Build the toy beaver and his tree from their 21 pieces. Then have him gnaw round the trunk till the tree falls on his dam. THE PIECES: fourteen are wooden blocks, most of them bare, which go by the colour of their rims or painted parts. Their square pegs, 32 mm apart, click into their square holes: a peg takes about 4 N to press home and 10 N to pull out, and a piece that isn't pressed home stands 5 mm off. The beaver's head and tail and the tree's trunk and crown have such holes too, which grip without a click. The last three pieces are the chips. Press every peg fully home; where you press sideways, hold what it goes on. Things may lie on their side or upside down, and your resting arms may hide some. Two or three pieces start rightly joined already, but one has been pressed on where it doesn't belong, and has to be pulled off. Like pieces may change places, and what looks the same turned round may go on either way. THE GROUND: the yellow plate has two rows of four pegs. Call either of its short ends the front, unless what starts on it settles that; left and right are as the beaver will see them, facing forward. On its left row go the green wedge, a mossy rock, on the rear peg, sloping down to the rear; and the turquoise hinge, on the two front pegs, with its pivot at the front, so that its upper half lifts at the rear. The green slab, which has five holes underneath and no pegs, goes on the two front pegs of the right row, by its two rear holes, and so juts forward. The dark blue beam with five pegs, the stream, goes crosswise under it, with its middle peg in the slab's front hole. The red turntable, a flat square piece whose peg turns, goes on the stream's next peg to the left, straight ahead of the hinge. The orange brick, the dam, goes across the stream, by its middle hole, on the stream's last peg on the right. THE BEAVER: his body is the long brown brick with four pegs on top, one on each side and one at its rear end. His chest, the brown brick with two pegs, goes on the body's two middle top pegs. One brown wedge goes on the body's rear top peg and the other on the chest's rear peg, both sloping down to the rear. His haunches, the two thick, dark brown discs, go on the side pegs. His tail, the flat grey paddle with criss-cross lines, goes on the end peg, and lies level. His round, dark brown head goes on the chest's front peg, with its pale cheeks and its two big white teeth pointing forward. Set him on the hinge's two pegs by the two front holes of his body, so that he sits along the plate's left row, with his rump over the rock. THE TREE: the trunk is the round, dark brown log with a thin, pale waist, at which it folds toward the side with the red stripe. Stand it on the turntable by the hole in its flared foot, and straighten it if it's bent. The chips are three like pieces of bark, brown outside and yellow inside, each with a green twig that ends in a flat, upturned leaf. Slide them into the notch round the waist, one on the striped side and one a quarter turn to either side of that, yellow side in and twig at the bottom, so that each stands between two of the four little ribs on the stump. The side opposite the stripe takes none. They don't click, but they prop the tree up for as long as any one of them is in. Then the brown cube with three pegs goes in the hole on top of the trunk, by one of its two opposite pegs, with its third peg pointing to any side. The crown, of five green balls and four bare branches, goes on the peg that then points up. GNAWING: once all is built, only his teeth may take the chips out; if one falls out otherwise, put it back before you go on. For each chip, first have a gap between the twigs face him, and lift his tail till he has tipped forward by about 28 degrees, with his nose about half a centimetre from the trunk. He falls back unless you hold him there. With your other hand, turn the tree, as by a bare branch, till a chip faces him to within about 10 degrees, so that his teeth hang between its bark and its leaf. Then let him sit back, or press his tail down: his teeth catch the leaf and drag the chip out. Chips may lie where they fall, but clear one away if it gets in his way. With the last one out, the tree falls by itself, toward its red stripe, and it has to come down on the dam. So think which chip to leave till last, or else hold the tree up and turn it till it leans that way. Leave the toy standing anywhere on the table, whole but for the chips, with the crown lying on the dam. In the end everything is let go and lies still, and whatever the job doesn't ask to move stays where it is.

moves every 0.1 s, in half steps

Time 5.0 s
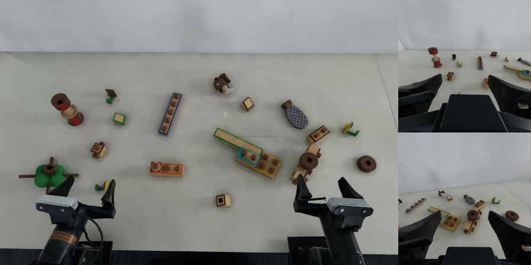C565 R574671298498529596599514498100 L435673295511534593599496490099

L500490504496500502460
L499480509492502502460
L503466515484502504471
L504454521477502503491
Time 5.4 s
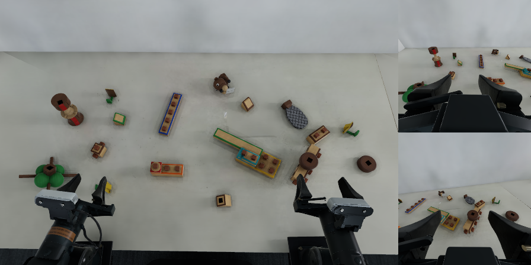C565 R574671298498529596599514498100 L434672296510539591599498490058

L507452536468502503500
L509456549462500501500
L511462564460502502500
L515470573458502501500
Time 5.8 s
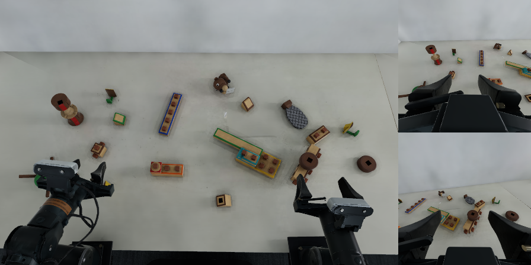C565 R574671298498529596599514498100 L436664304509559580599498490056

L526478587460506502500
L535482596460506502500
L545494607461508503500
L551504612463510504500
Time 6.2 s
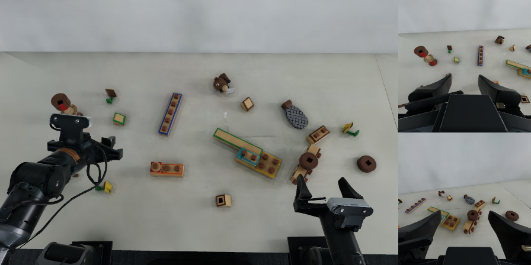C565 R574671298498529596599514498100 L441662320511577563599497487056

L563522615465510505500
L572538615465510505500
L581556611466510506500
L587572610467510509500
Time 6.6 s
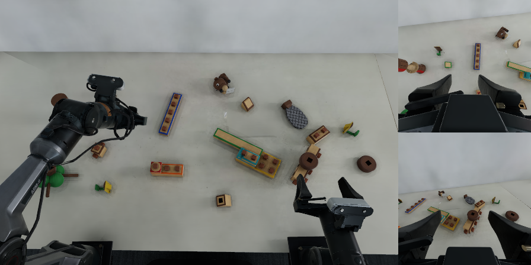C565 R574671298498529596599514498100 L452669340511588545598497481056

L591592599469510510500
L593602588472510509500
L586610570476510509500
L582612559479508509500
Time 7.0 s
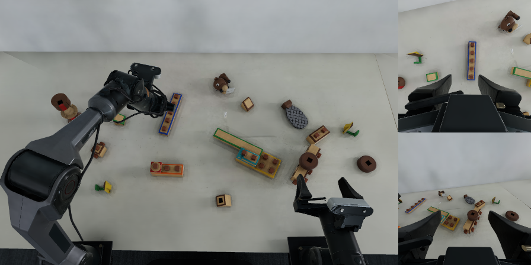C565 R574671298498529596599514498100 L467687354508595530597499475056

L564600541484506507500
L549586531489504507500
L529564521494502503500
L519546515
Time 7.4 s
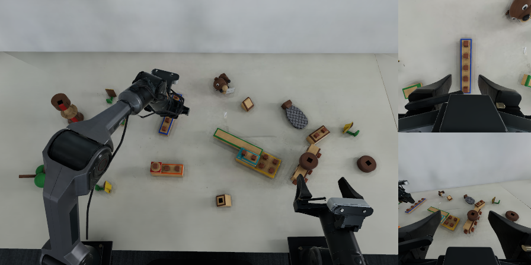C565 R574671298498529596599514498100 L473701359505597523596501472056

L510524510
L509506512
L510498510
L508496509
L508496509
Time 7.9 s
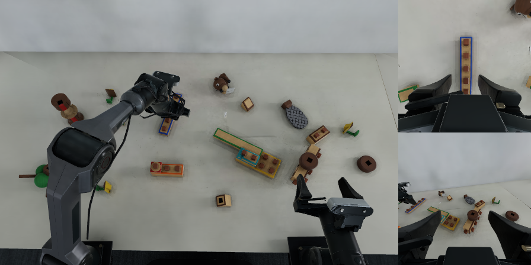C565 R574671298498529596599514498100 L474705359505598522596501472056

L508496509
L508498507
L505498503
hold
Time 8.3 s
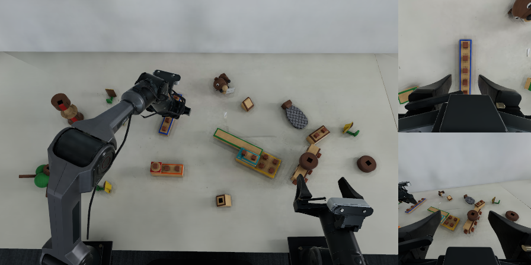C565 R574671298498529596599514498100 L474704360506597523596501473056

hold
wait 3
L500510507
L500518512502498497500
L499528513
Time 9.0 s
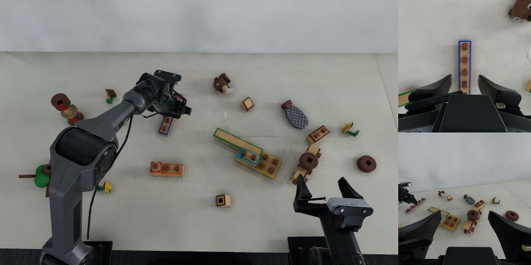C565 R574671298498529596599514498100 L475705361506597523596501472056

L499534513
L499534509
L499532506
L499522506
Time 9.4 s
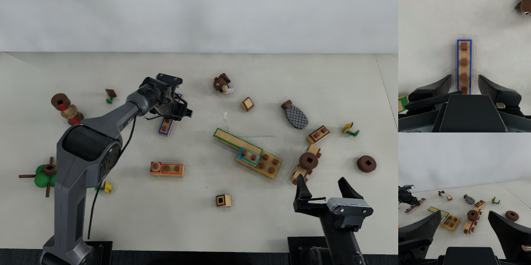C565 R574671298498529596599514498100 L475711362506597524596501472056

L499516506
L499508506
L498504503
hold
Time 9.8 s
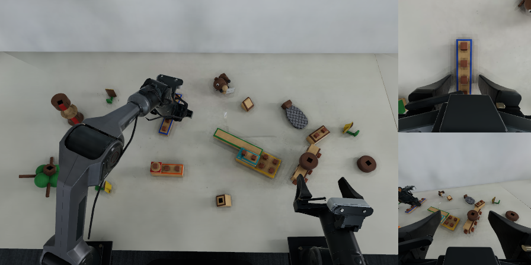C565 R574671298498529596599514498100 L476713363506597524596501472056

hold
hold
hold
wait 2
L497500501500500500460
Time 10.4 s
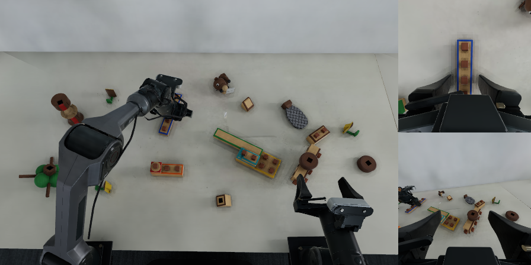C565 R574671298498529596599514498100 L475713363507597524596500473049

L500500500500500500460
L500500500499500502460
L500500500499500502470
L500500500500500500470
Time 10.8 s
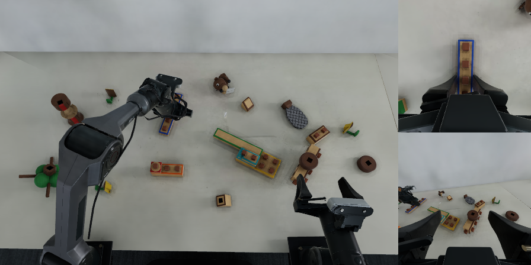C565 R574671298498529596599514498100 L476713363507597524596500473031

L499500497499500502470
hold
hold
hold
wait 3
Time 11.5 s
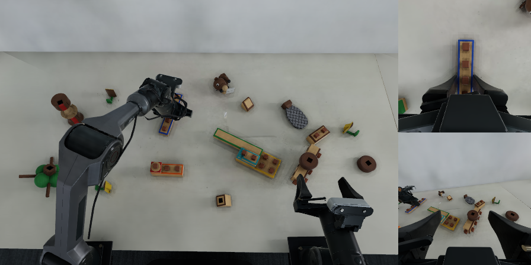C565 R574671298498529596599514498100 L475713363507597524596500473031

L499480502
L499460502
L520442473500502500490
L541426445503504499490
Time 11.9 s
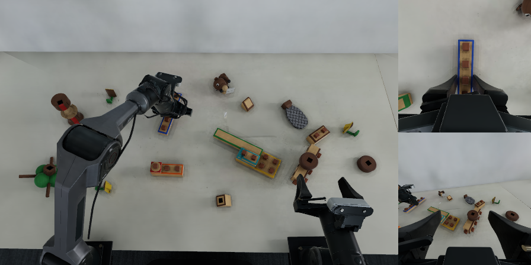C565 R574671298498529596599514498100 L476708361506597523597500474031

L559446402503508499490
L568478366501510498490
L550526388500508500490
L534558429
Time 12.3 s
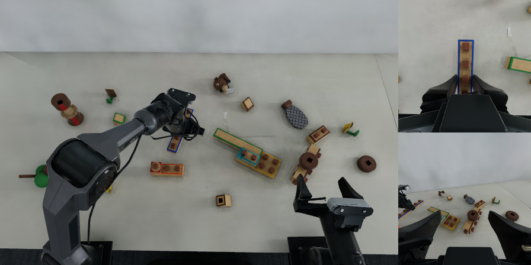C565 R574671298498529596599514498100 L486706343506597522595501469031

L517558471
L505552491
L502534497
L501518498
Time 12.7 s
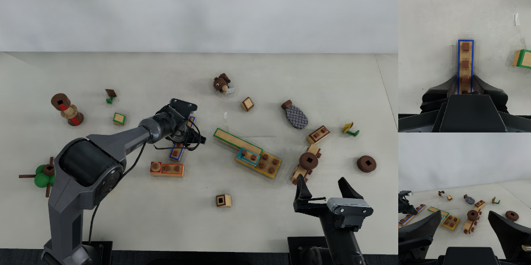C565 R574671298498529596599514498100 L486712341506597523595501469031

L501508498
L501506498
L501506498
L501506498
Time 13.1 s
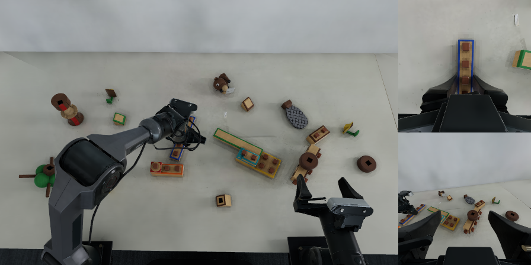C565 R574671298498529596599514498100 L486713341507597524595501469031

L499506497
L499504497
hold
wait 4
L499502497498500499525
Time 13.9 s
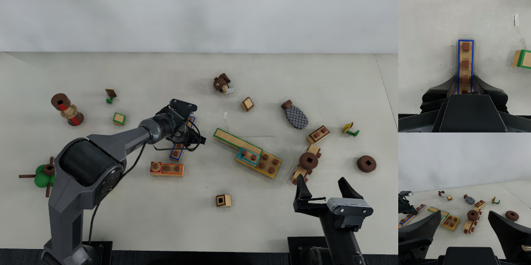C565 R574671298498529596599514498100 L486713341507597524595501469031

L499502497498500499525
L501502498498500499521
hold
L501496503
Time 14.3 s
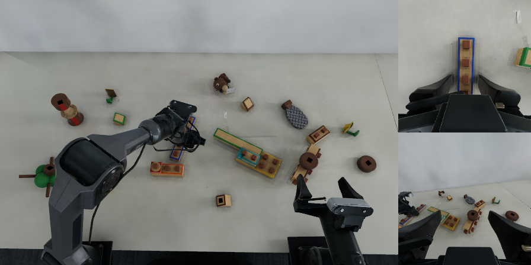C565 R574671298498529596599514498100 L486714341507597524595501469055

L501496503
L501496503
L501478498
L500460496502500501500
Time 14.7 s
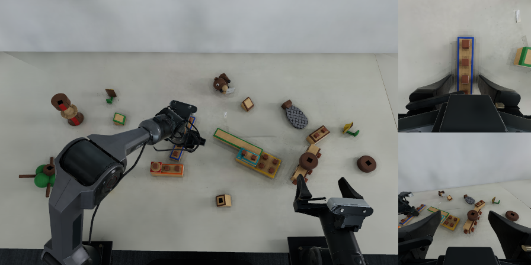C565 R574671298498529596599514498100 L486713340507597523595500469055

L484430484501508503500
L470404476500514504500
L448406458495544509500
L428422440489568515500
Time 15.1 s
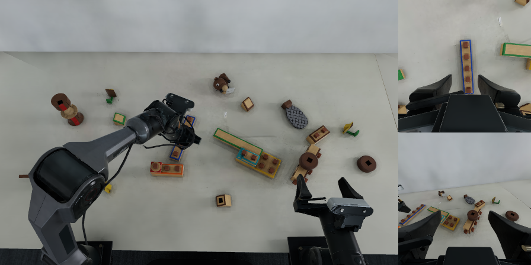C565 R574671298498529596599514498100 L483701338508597523592502460055

L423444430488588514500
L427458423487596511500
L438466423489600503500
L447472423492600498500
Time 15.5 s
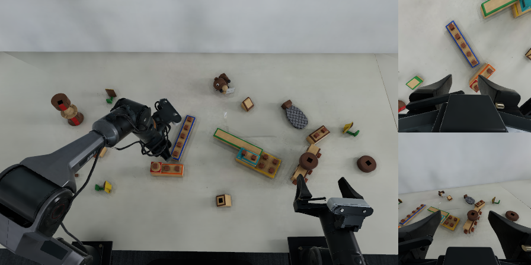C565 R574671298498529596599514498100 L470692326513599510555501416055

L461482427495596493500
L471488430498592487500
L484504440501578487500
L492518449503564488500
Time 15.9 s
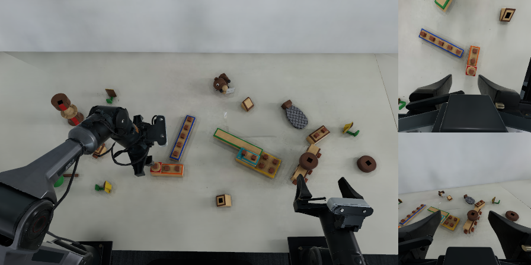C565 R574671298498529596599514498100 L465691317523597501509499400055

L503528467502540492500
L509532480500520496500
L508520493501506498500
L506514494
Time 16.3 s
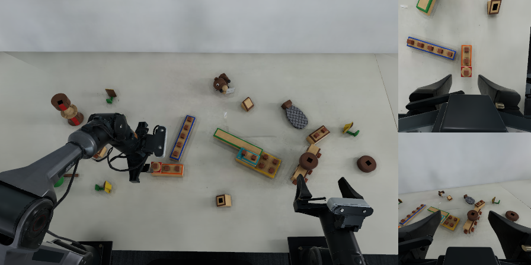C565 R574671298498529596599514498100 L466694314525597499496500400055

L502508492
L502506492
L501506491
L501506491
L501506494
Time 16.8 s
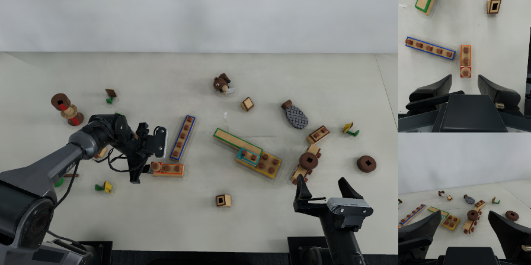C565 R574671298498529596599514498100 L466695313525597498496499400055

L502504497
hold
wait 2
L502512497
L505522496
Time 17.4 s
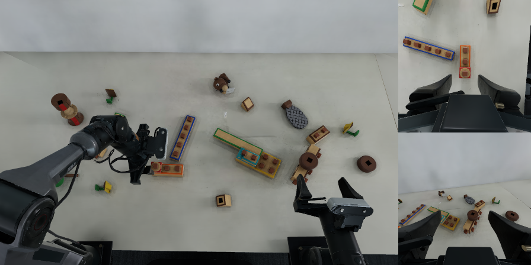C565 R574671298498529596599514498100 L466696313525597498496499400055

L509532496
L510538499
L511536502
L509532501
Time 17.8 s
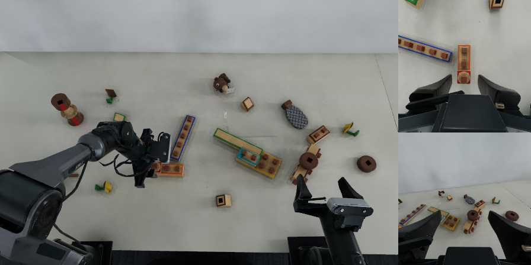C565 R574671298498529596599514498100 L468702312525597497496498400055

L508524502
L506520501
L503512502
L502504501
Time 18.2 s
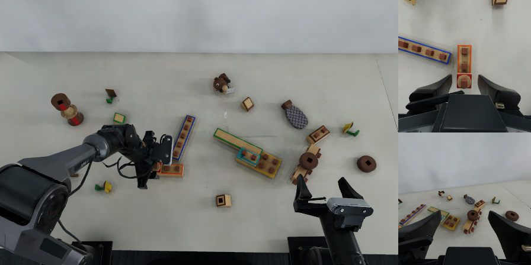C565 R574671298498529596599514498100 L469705312525597498496499400055

hold
hold
L500500500503500499460
L500500500503500499460
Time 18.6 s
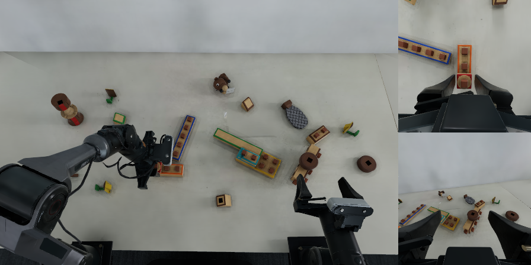C565 R574671298498529596599514498100 L469705312525597498497499400035

L500500500500500500460
L500498500500500500470
L500498500500500500470
L499498502500500500470
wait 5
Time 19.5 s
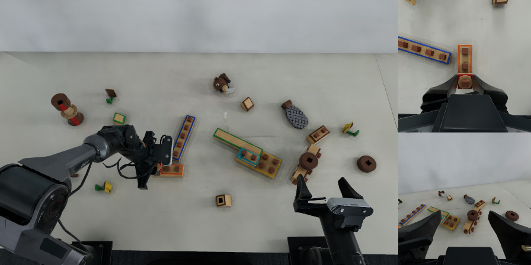C565 R574671298498529596599514498100 L469705312525597498497499400030

R498492503495500501460 L499480502
R496482507490498501460 L500462500
R494470515478496501471 L524442498494480494490
R491462523468496503490 L547428499486460488490
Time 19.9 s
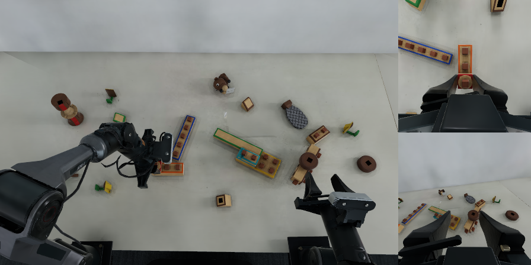C565 R574668299497536593599514498058 L470700312527596499501498400030

R491462539459496504500 L582436494474432478490
R491466552454494504500 L607446490464414470490
R497480561447504516500 L621456486454402467490
R505494563443512527500 L625460487448400466490
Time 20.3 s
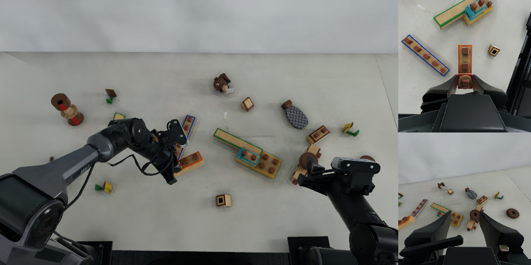C565 R573663306494556583599516496057 L484693311539592497538481409030

R516510532448536551500 L623464487442400469490
R523520504454558568500 L621468486438402471490
R516524477461572579500 L616470486434404474490
R509522464467578585500 L614470487432406474490
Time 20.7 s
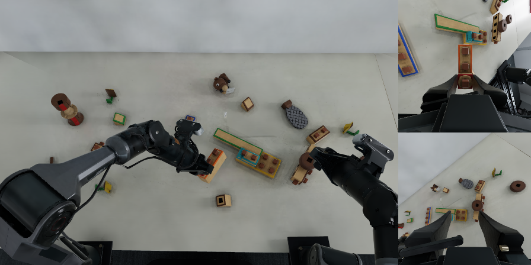C565 R576665308493575566579545458057 L506688307556582493574446460030

R495518460473578586500 L607472486426410476490
R485514459475578587500 L606472485423412477490
R467510458478576591500 L602474483422414478490
R454512455477574593500 L598474482419416481490
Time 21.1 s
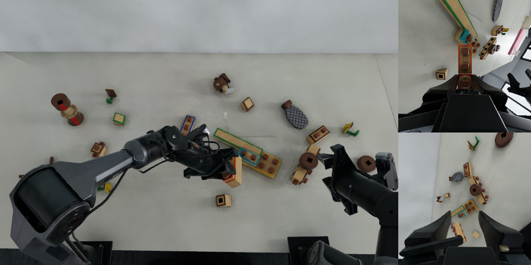C565 R575667302484578561524563426057 L522685304568572491572435524030

R431514456475566596500 L591478483419422484490
R412514456473560600500 L583480483421426485490
R391524456465534588500 L571484485431438488490
R379532453463512576500 L560486488439448490490
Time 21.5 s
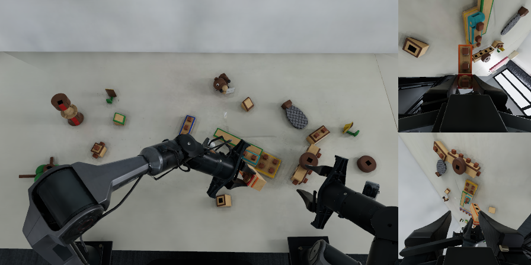C565 R561670296463573557471549418057 L534683301576565492548452573030

R404534470472498549500 L543488493456462493490
R432532486482494527500 L533490496469472494490
R463524500491498511500 L522492499484484495490
R479520504494500506500 L513492501492492498490
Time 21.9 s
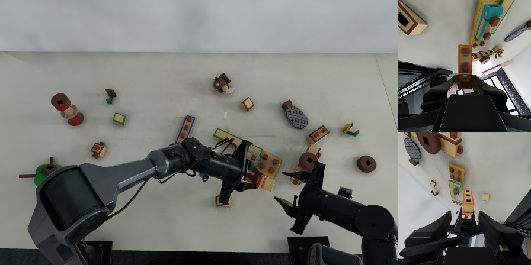C565 R550674293450572549468538413057 L538682300578562493536464586030

R489514503495502504500 L510494503
R495510501495500504500 L508494502
R496506500 L506494501
R497506498 L506494501
